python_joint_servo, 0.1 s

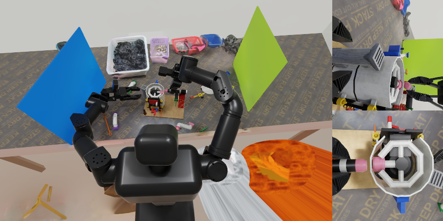R joints 56 -159 -54 -81 -72 42 50, 544 -79 178, 4 26 -96, 99 -14 0, 22. L joints -69 41 -91 -51 71 -18 -60, 595 144 97, 22 -94 -25, -97 -23 1, 50. Camera -167 -34 1178, 49 0 -87, -3 -100 -1
right.servo_j([0.978, -2.770, -0.944, -1.421, -1.253, 0.730, 0.871])
right.gripper.move(0.022)
left.servo_j([-1.210, 0.722, -1.585, -0.897, 1.236, -0.317, -1.043])
left.gripper.move(0.050)

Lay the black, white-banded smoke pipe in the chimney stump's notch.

right.servo_j([0.983, -2.762, -0.942, -1.423, -1.252, 0.722, 0.873])
right.gripper.move(0.000)
